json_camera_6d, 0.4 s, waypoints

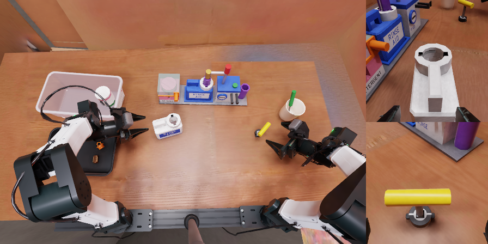R 349 42 747, -61 -40 69, 70 -68 23, 93. L -142 7 721, 91 -15 40, 29 91 -31, 43. Camera 801, -1 -35 -94
{"right": {"position": [0.349, 0.042, 0.747], "rotation": [-0.372, -0.621, -0.690, 0.699, -0.676, 0.232], "gripper": 0.093}, "left": {"position": [-0.142, 0.007, 0.721], "rotation": [0.313, -0.392, -0.865, 0.285, 0.907, -0.308], "gripper": 0.043}}

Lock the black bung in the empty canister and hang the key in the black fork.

{"right": {"position": [0.311, 0.037, 0.773], "rotation": [-0.327, -0.609, -0.723, 0.670, -0.689, 0.278], "gripper": 0.093}, "left": {"position": [-0.098, 0.016, 0.749], "rotation": [0.320, -0.451, -0.833, 0.278, 0.885, -0.372], "gripper": 0.044}}
